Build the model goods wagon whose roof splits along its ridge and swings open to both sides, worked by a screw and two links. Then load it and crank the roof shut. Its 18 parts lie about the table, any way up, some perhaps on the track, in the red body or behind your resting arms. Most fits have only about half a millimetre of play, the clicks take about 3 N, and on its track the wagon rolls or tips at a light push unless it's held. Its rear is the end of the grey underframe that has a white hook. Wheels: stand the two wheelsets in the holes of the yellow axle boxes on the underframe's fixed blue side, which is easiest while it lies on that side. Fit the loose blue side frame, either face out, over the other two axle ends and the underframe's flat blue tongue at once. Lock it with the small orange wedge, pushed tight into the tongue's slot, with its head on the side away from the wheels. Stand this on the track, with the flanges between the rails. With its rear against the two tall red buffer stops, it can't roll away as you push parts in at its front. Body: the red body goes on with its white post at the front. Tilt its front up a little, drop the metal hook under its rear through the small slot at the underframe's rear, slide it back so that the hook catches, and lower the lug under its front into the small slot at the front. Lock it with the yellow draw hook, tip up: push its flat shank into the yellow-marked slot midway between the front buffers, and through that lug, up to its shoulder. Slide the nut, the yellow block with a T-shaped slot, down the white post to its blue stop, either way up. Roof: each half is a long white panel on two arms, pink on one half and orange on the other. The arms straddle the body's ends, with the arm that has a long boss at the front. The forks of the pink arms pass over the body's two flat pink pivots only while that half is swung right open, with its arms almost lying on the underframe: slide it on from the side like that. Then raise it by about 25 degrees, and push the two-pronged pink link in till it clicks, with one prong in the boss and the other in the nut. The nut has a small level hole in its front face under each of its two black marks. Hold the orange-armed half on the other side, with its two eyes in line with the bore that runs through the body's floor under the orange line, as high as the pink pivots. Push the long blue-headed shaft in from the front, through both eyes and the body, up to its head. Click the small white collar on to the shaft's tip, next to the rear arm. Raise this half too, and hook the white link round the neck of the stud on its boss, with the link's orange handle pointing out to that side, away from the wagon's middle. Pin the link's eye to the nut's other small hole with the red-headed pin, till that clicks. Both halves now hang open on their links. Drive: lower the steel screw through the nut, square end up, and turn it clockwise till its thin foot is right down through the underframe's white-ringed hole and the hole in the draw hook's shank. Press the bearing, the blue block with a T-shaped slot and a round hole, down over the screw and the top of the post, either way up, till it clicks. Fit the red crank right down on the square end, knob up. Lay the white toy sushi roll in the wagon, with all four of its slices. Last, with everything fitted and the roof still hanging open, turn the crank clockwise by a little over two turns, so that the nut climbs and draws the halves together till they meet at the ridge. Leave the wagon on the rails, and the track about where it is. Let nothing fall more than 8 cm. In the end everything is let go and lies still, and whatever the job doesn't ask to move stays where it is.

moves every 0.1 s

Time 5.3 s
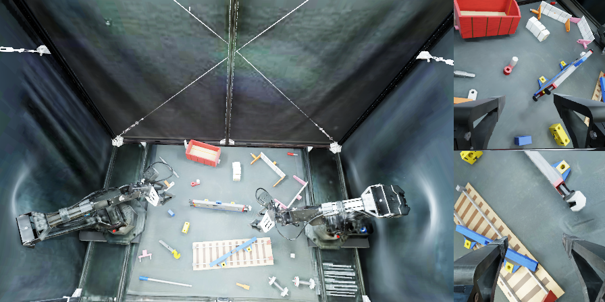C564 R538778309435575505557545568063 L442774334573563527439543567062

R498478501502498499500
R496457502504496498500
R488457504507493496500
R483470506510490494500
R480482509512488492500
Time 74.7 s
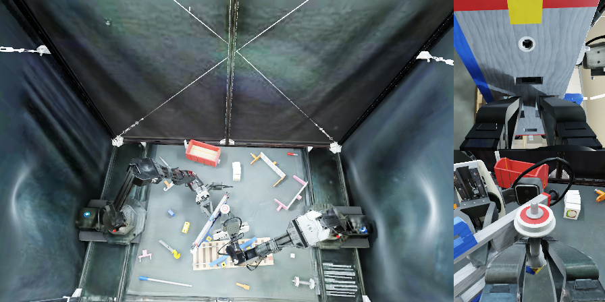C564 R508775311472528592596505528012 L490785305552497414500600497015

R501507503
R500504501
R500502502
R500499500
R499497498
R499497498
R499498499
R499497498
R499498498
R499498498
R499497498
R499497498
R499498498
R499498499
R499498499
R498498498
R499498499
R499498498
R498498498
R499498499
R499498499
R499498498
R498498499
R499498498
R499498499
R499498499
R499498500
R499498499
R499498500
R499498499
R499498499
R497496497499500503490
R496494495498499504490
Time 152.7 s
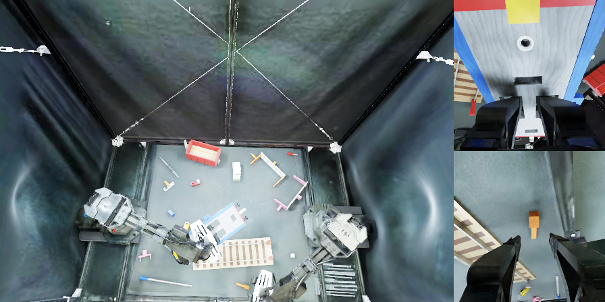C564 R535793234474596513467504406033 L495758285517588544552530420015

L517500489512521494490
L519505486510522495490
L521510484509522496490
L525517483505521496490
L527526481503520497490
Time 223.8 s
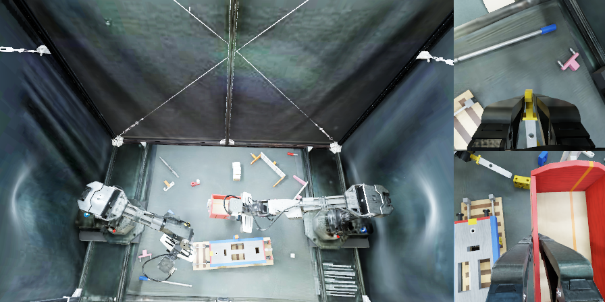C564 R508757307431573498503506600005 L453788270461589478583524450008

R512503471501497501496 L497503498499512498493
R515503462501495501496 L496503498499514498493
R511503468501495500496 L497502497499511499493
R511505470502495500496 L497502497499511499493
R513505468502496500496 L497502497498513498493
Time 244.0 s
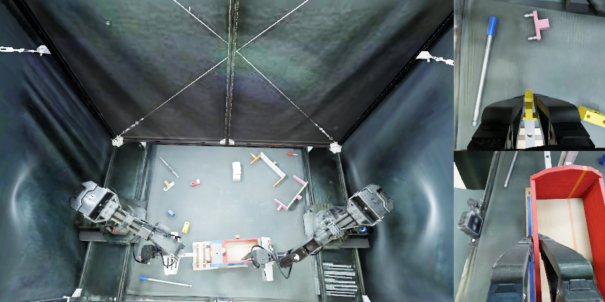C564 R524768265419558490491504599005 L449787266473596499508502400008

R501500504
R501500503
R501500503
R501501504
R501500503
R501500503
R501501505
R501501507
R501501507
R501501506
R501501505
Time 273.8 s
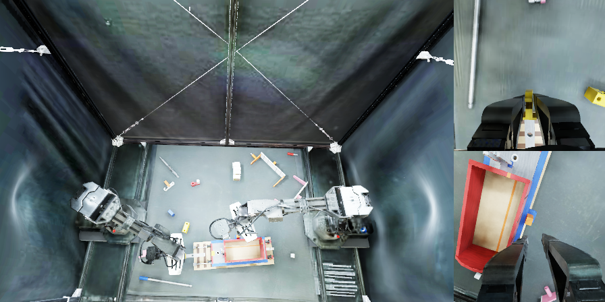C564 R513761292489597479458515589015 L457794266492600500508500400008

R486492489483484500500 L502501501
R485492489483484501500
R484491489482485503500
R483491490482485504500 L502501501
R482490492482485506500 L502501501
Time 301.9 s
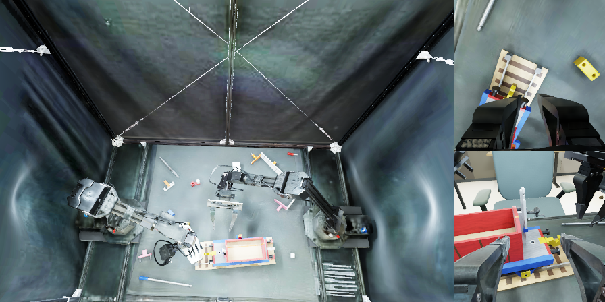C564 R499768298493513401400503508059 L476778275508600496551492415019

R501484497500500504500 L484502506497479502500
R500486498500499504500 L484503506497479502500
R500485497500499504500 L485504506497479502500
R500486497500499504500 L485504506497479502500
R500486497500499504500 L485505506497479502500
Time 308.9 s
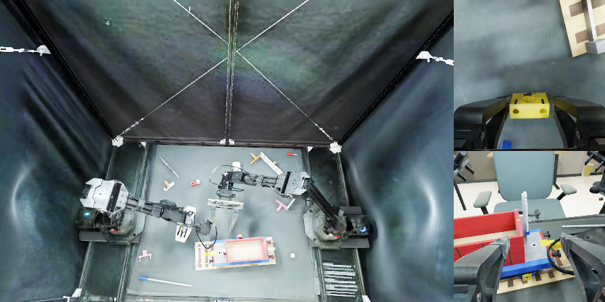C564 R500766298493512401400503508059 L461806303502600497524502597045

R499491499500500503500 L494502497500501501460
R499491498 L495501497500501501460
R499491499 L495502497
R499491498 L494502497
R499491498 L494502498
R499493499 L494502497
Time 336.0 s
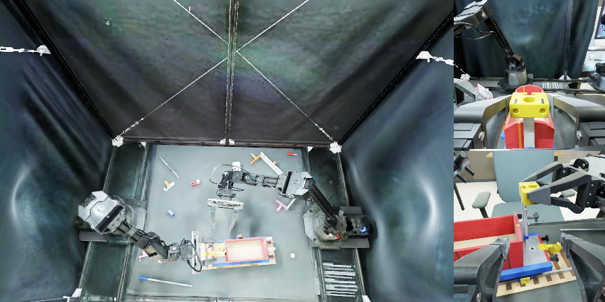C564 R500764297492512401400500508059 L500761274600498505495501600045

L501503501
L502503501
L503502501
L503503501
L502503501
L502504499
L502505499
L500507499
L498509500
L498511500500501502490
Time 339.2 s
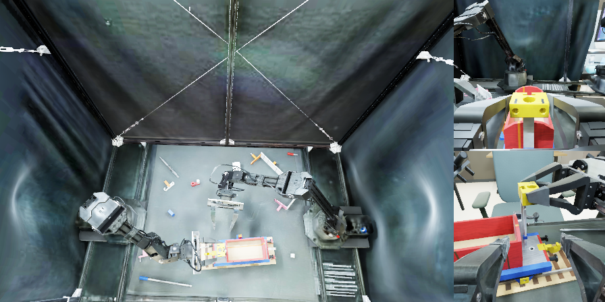C564 R500764297492512401400500508059 L500761274600496506494502600045

L499512505502500503490
L499510506
L500509503
L501509500500500501490
L501510500
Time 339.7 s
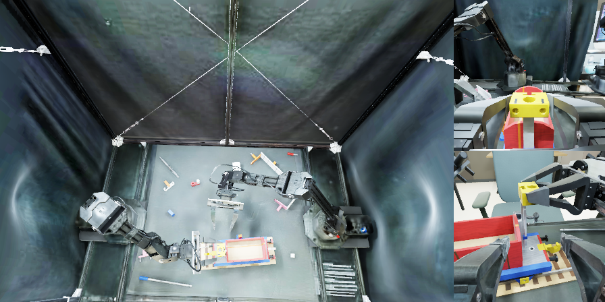C564 R500764297492512401400500508059 L500761274600495505495502600045

L501511500
L501512500
L500515499501500503490
L500517500501500503490
L499520501502500504490
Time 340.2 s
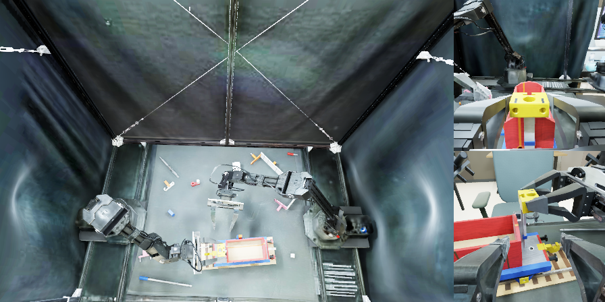C564 R500764297492512401400500508059 L500765274600497505495502600045

L497512501
L497509501
L498508501
L499504501
L500501502
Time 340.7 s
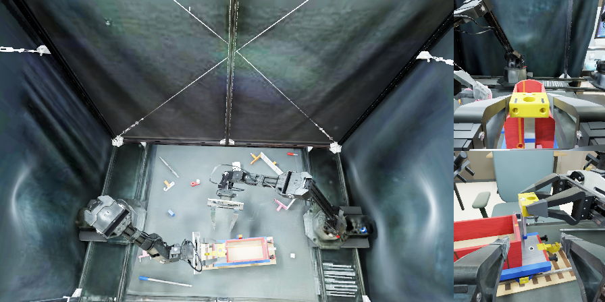C564 R500764297492512401400500508059 L500766274600497505495502600045

hold
L499501502
L499501501
hold
L499501501
L499501502
hold
L499501501
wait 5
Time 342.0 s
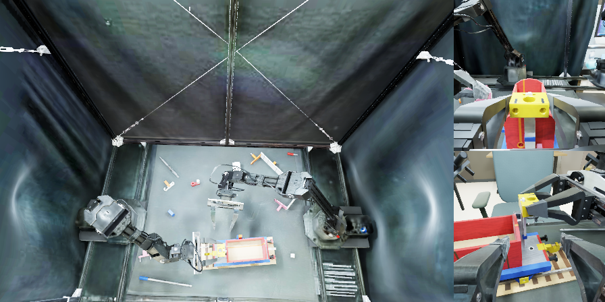C564 R500764297492512401400500508059 L500766274600498505495501600045

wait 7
L501504500499499499490
L502507499
L501511499
L501511499500500498490
L502510499
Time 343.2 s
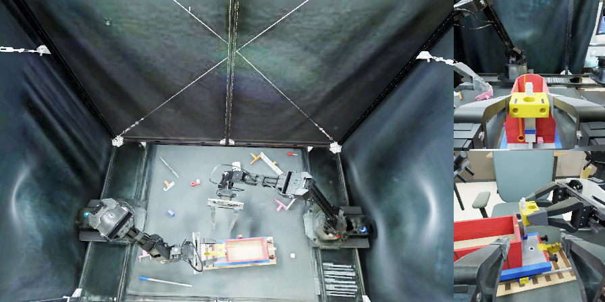C564 R500764297492512401400500508059 L500770274600498506494501600045

L502510500
L502510501
L502509500
L502509499
L502510500
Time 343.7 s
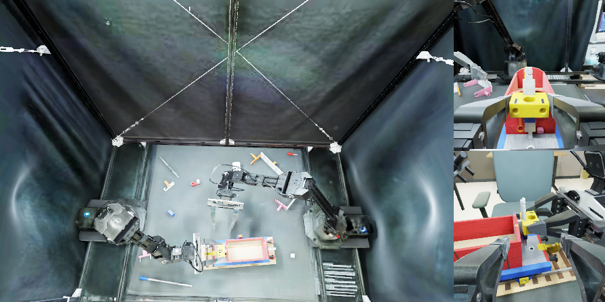C564 R500764297492512401400500508059 L500775274600498506494500600045

L503508500
L503507500
L503503500
L503502500
L504503500
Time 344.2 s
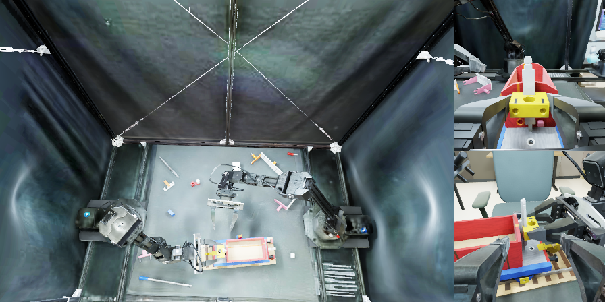C564 R500764297492512401400500508059 L500779274600497505495500600045

L504504500
L503504500
L503503500
L503503500
L502501500
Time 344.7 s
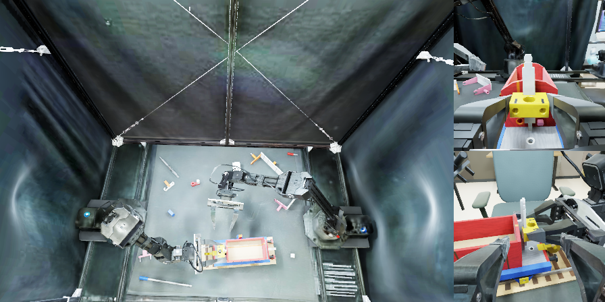C564 R500764297492512401400500508059 L500779274600496506494500600045

L501502501
hold
hold
L501502500
L501502499
L501502500
hold
L501502499
hold
L501502501
L501502500
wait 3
L501500500500500500516
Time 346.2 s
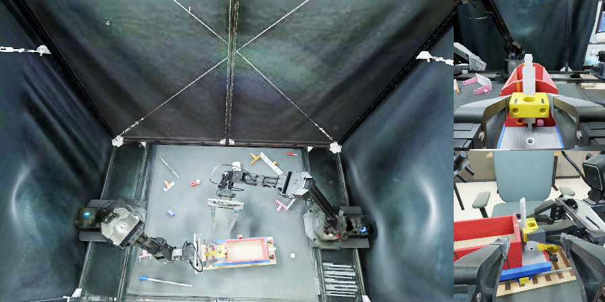C564 R500764297492512401400500508059 L500779275600496506494501600045

L501500499500500500516
L501501500500500500514
L501496500
L501495500
L501495499
L501495498
L489494498
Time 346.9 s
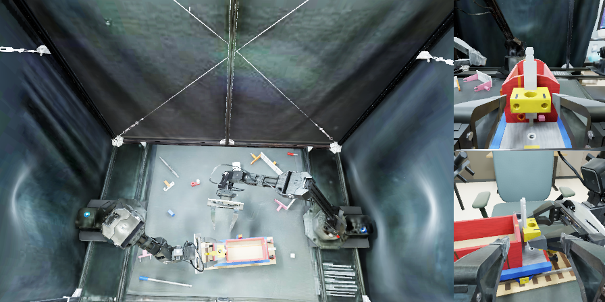C564 R500764297492512401400500508059 L500781275600498506494500600060

L477493496
L468491494500501499500
L463489492499502499500
L467487493497507505500
L471487495496511511500
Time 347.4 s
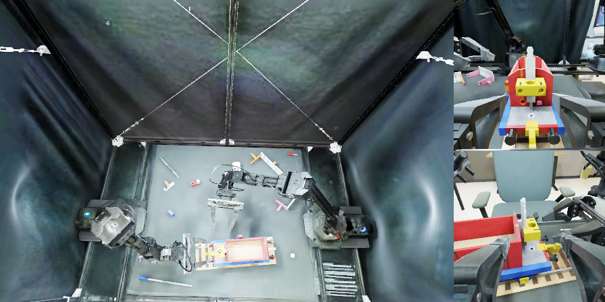C564 R500764297492512401400500508059 L488780274600503503497502600060

L474487496496514515500
L474490497497515516500
L472492500499515516500
L471494500500516516500
L467497499502516515500
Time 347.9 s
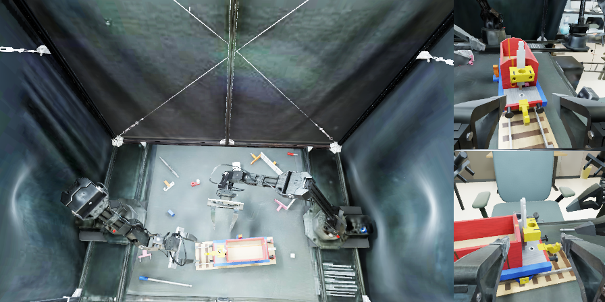C564 R500764297492512401400500508059 L477776274594529481517508598060

L464500500505517515500
L462502499507517514500
L461505500508517513500
L462507500509517513500
L461510501511517513500
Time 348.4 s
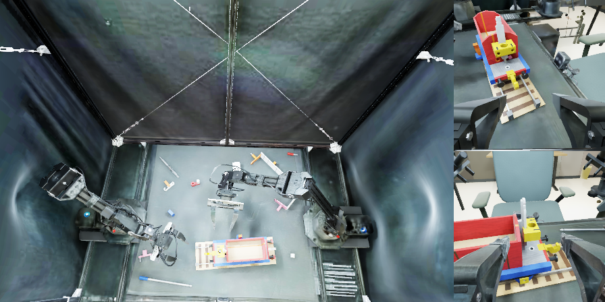C564 R500764297492512401400500508059 L461777274578550463539506592060

L463510501513516512500
L464511501514516511500
L466512501514516511500
L468512501514515511500
L471511501514515511500
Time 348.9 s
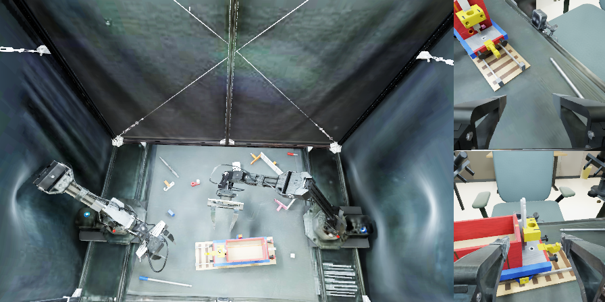C564 R500764297492512401400500508059 L448781276560569459557499582060

L474509499514516510500
L477507497514516510500
L478506496514516510500
L480506496514515510500
L481507496515516510500
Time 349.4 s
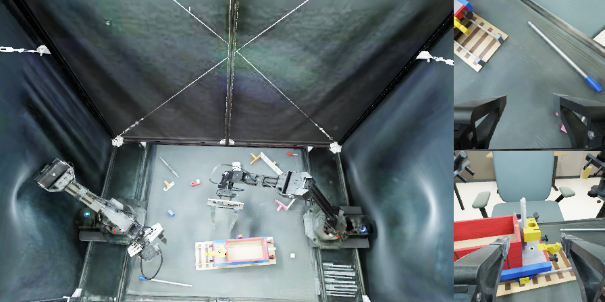C564 R500764297492512401400500508059 L436785277535587467576494565060

L482507497515515511500
L484507497515515511500
L484507497514515510500
L483508497514516510500
L479510496513516509500
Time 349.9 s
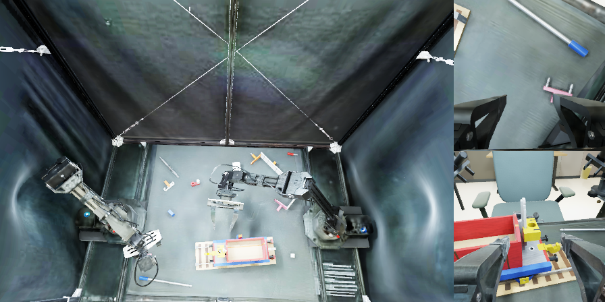C564 R500764297492512401400500508059 L429790277513598483588496547060

L478511496511515508500
L482510496508512506500
L486509497506510504476
L488507497504509503476
L489507497503508503486
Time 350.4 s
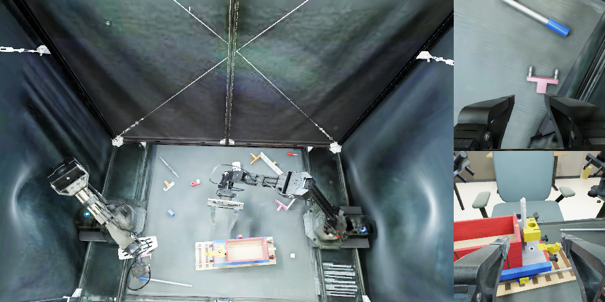C564 R500764297492512401400500508059 L422793276504600491594499535038

L490508498503507503500
L490508499503506502500
L490507500503505502500
L491507500503505502500
L491507500503505502500
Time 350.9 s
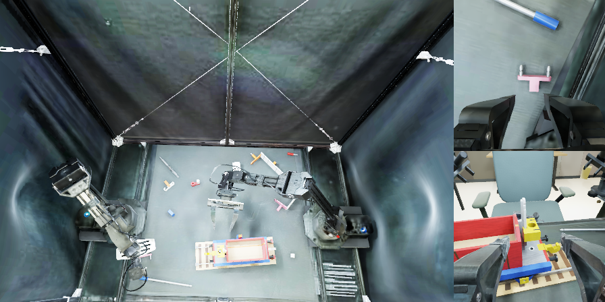C564 R500764297492512401400500508059 L419795275500600495596501528036

L492506500502504502500
L494504500502503501500
L496503500
L497502500
L498502500
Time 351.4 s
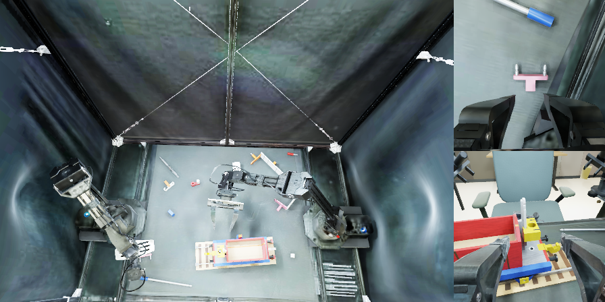C564 R500764297492512401400500508059 L418796275499600497597502526036

L498502500
L498502500
L498502500
L498502500
L498502500
L498502500
L498502500
L498502500
L498502500
L499501499
L498502500
L498512501
L497520501502502501500
L497517501
L497516501
L498517500
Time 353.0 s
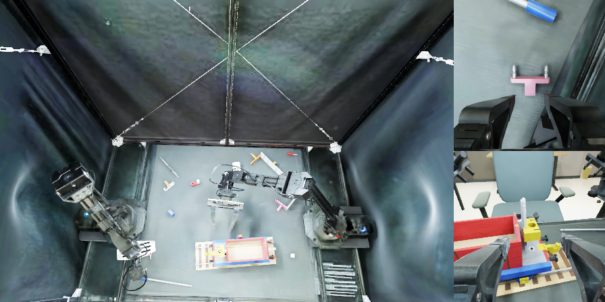C564 R500764297492512401400500508059 L417802276498600498597502526036

L497514500
L498512500
L498511500
L498510500
L497510501
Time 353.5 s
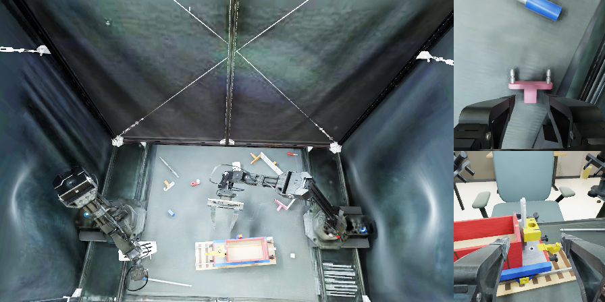C564 R500764297492512401400500508059 L418806276498600498597502525036

L497510501
L498508500
L497505501
L497504501
L498502500500501500500
L499501498499501500500
L499501498
L498501499
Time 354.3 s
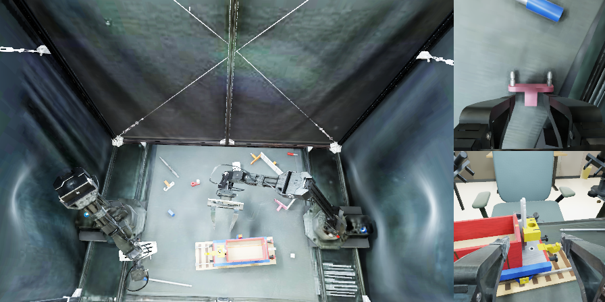C564 R500764297492512401400500508059 L418807275499600497597502526036

hold
hold
L498502500
hold
L498502501
L498501501
L498502501
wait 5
L497503501
L496505504502501501500
L496505503
L497504502
L498503501501501500500
L499502499
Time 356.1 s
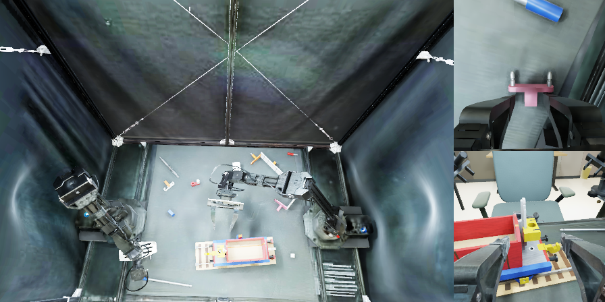C564 R500764297492512401400500508059 L418807275499600497597502525036

L499502499
L498502500
L498503501
L499502500
L498502500
L498502500
L498502500
L498502500
L498503501
L498502500
L498502500
L498503500
L498503501
L498502501
L498502501500501501464
L498502501500501501464
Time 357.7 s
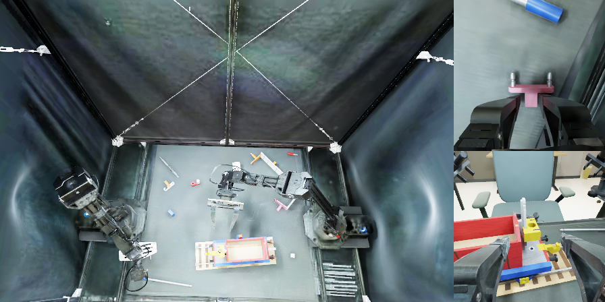C564 R500764297492512401400500508059 L418807275500600497597501524018

L498502501500500501479
L498503501501499501486
L498503501501499501486
L498502502501500501486
L498502502
L498503502
L498503502
L497503502
L498503502
L498503502
L497503502
L498502501
L498502501
L498502502
L498503502
L498503502
L498502501
L497490502
L497479502
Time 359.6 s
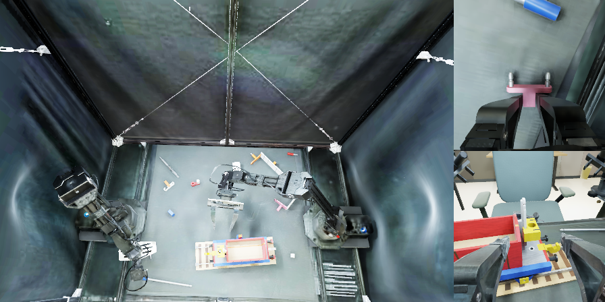C564 R500764297492512401400500508059 L417806276498600498597502525015

L508474496498494499490
L521474489496488497490
L524481489496482497490
L523486490496479497490
L520490491497478498490
